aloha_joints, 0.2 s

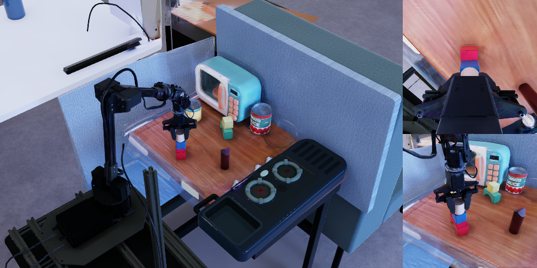R joints 14 6 25 0 55 -40, 287 71 80, 1 0 -100, 81 -59 1, 28. Camera -359 -791 1058, 48 56 -67, 76 -65 -1
[0.243, 0.104, 0.442, 0.001, 0.966, -0.701, 0.50]

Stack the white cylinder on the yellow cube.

[0.235, 0.087, 0.375, 0.010, 1.058, -0.707, 0.00]
